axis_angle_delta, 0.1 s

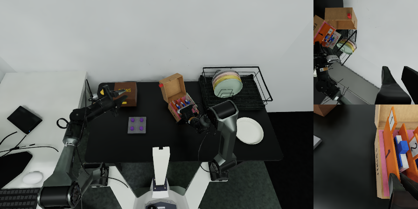R 333 -157 92, 65 33 -69, 44 -90 -1, 3. L 284 146 424, 67 -69 -27, 50 15 85, 23. Camera -167 10 1078, 51 -2 -86, -5 -100 -1

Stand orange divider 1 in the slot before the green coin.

right position: 0.1 0.0 -1.1; rotation: -0.92 -0.29 0.27 0.5; gripper: 0.0
left position: 0.0 0.0 0.0; gripper: 2.4
